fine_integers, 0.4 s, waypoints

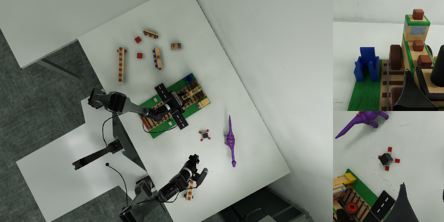R 327 -267 196, 50 5 -86, -70 -57 -44, 47. L 464 60 91, 94 6 -34, 6 -100 -2, 31. Camera 294 -5 1331, 2 4 -100, 88 -47 0
32731,-26720,19604,-24740,12796,-6333,4719,46422,6014,9056,-25343,-672,-17716,3120

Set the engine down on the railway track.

32731,-26721,19602,-24755,12777,-6336,4730,46596,6233,7959,-25399,-833,-17655,0
